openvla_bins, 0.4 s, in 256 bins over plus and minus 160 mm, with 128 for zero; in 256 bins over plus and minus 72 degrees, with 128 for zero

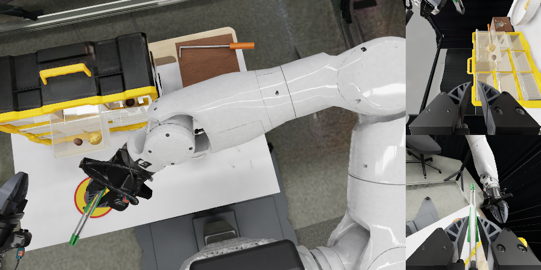R -217 127 663, -66 56 50, -75 -48 -46, 17. L -402 94 719, 36 -91 18, 0 19 98, 21. Camera 1025, 0 -20 -98

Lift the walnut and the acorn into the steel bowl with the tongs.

117 107 115 169 108 70 0 128 128 129 128 128 128 65
